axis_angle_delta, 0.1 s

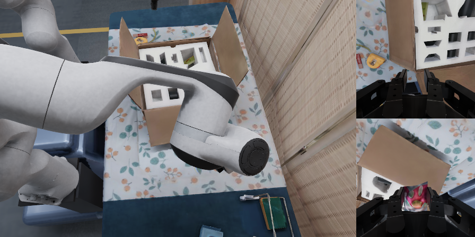R 523 -198 291, -19 56 -81, -83 -53 -17, 37. L 416 305 349, -12 -26 -96, 4 -97 26, 30. Camera 440 -503 971, 4 45 -89, 100 -8 0

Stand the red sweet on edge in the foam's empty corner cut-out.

right position: -2.9 2.7 0.8; rotation: 0.25 0.50 -0.83 8.4; gripper: 0.0
left position: 0.6 -3.5 1.3; rotation: -0.67 -0.18 0.72 2.8
